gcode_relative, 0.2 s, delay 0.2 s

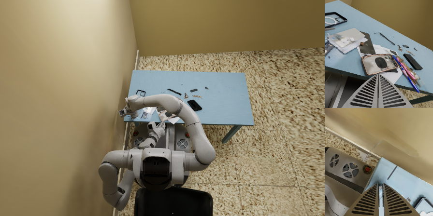R 436 235 19, 13 16 -98, 87 46 19, 8. L 373 -16 66, 77 -28 -57, 2 -89 45, 0. Camera -196 -41 1354, 48 3 -88, 4 -100 -1

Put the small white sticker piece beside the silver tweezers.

T1 G91 G1 X-0.1 Y0.2 Z0.3 A-0.4 B-0.4 C0.0 S21.2
